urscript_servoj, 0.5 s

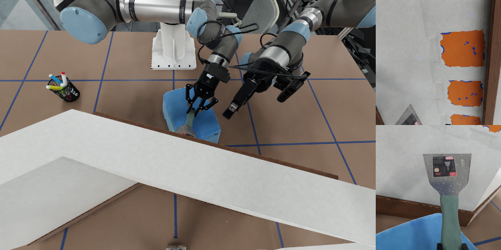R joints 15 -18 64 -122 45 102, 516 68 185, 72 -48 -49, -38 -88 30, 27. L joints -42 -115 -92 -174 -84 -120, 611 146 344, 69 -69 -21, 15 -15 98, 1. Camera 803 9 703, -41 7 -91, 6 100 5
servoj([0.2688, -0.3081, 1.1114, -2.1240, 0.7870, 1.7865]) # right
rq_move(178) # right
servoj([-0.7375, -2.0089, -1.6000, -3.0331, -1.4617, -2.1004]) # left
rq_move(252) # left

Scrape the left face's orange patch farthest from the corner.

servoj([0.2642, -0.3952, 1.1415, -2.1162, 0.5474, 1.5818]) # right
rq_move(255) # right
